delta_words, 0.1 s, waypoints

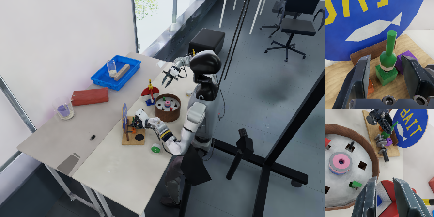R 16 786 998, -54 56 -63, -83 -50 26, 18. L -164 904 803, -80 42 43, 48 0 88, 35. Camera 966, 1 70 71, 100 -1 0

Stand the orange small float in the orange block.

R right 10 down 16 near 19 tipaway 4 ccw 7 tipright 5 open 1 L right 35 up 18 near 16 tipaway 0 open 1
